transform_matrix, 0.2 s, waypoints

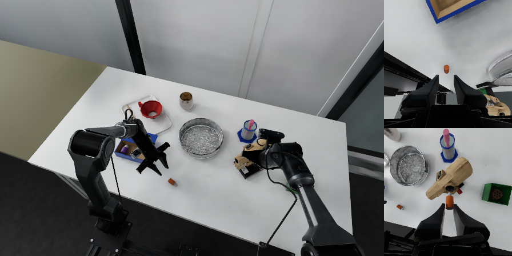R 318 -155 196, 31 14 -94, 11 -99 -11, 17. L 229 201 67, -21 -52 -82, 93 -37 -1, 33. Camera -109 -50 928, 55 19 -82, 33 -95 -1
right matrix: 0.943 0.108 0.314 0.318 0.067 -0.988 0.138 -0.155 0.325 -0.109 -0.939 0.196; gripper: 0.017
left matrix: 0.298 0.930 -0.214 0.229 0.769 -0.367 -0.524 0.201 -0.566 -0.008 -0.825 0.067; gripper: 0.033

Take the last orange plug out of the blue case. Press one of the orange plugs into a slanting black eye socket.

right matrix: 0.943 0.109 0.314 0.318 0.069 -0.988 0.136 -0.155 0.325 -0.107 -0.940 0.196; gripper: 0.002
left matrix: 0.282 0.937 -0.207 0.230 0.767 -0.350 -0.537 0.199 -0.576 -0.007 -0.818 0.067; gripper: 0.034
